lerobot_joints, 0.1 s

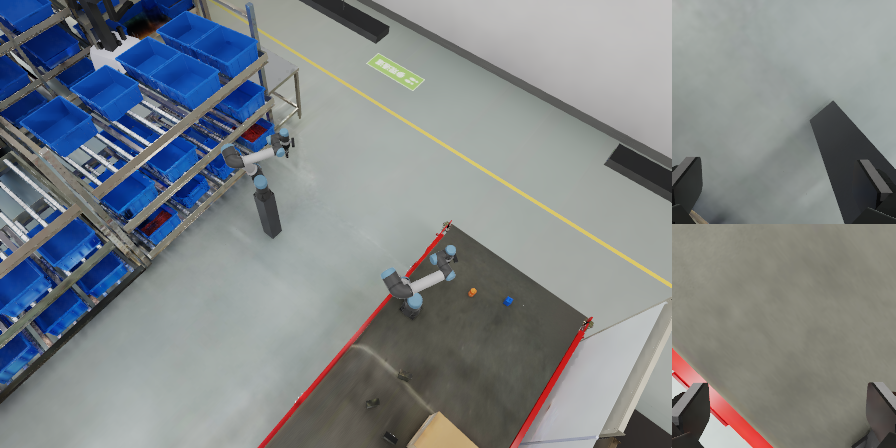R joints -204 -116 116 -90 -91 18, 333 -852 305, -1 -1 -100, -66 -75 1, 85. L joints -205 -115 116 -91 -90 18, 341 836 296, 0 0 -100, -68 -73 0, 85. Camera -1248 -1064 3416, 37 31 -88, 65 -76 1
{"right_j1.pos": -203.7, "right_j2.pos": -115.5, "right_j3.pos": 116.1, "right_j4.pos": -90.1, "right_j5.pos": -90.6, "right_j6.pos": 17.9, "right_grip.pos": 100, "left_j1.pos": -204.9, "left_j2.pos": -114.6, "left_j3.pos": 115.9, "left_j4.pos": -91.4, "left_j5.pos": -90.3, "left_j6.pos": 17.9, "left_grip.pos": 100}

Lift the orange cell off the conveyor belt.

{"right_j1.pos": -203.7, "right_j2.pos": -115.5, "right_j3.pos": 116.1, "right_j4.pos": -90.1, "right_j5.pos": -90.6, "right_j6.pos": 17.9, "right_grip.pos": 100, "left_j1.pos": -208.5, "left_j2.pos": -108.6, "left_j3.pos": 112.8, "left_j4.pos": -101.4, "left_j5.pos": -92.4, "left_j6.pos": 16.7, "left_grip.pos": 100}
